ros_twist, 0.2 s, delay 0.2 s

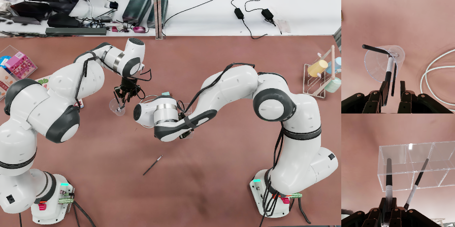R 269 -148 116, 8 -67 -74, 100 3 8, 14. L 432 186 131, -30 26 -92, 29 -89 -35, 26. Camera -167 -20 1220, 43 -2 -90, -3 -100 1

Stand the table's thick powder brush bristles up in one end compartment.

right_twist: {linear: {x: 0.001, y: -0.002, z: -0.003}, angular: {x: -0.01, y: 0.01, z: 0.00}}
right_gripper: {position: 0.040}
left_twist: {linear: {x: 0.000, y: 0.000, z: 0.000}, angular: {x: 0.00, y: 0.00, z: 0.00}}
left_gripper: {position: 0.000}
